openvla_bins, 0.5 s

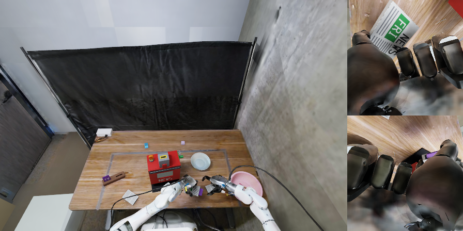R 235 504 1169, -59 63 51, 22 73 -65, 85, tips -8 -110 247, -8 -211 247, 13 -140 144, 30 -147 140, 45 -146 122. L 135 527 1188, 18 73 66, 35 -67 65, 65, tips -48 121 241, -49 200 242, -17 145 148, 0 151 137, 18 158 128. Camera 1340, 1 -71 -71

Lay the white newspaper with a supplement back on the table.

169 126 158 139 165 70 234 128 128 128 128 128 128 128 128 128 128 128 128 128 128 128 147 154 169 146 92 175 59 128 128 128 128 128 128 128 128 128 128 128 128 128 128 128
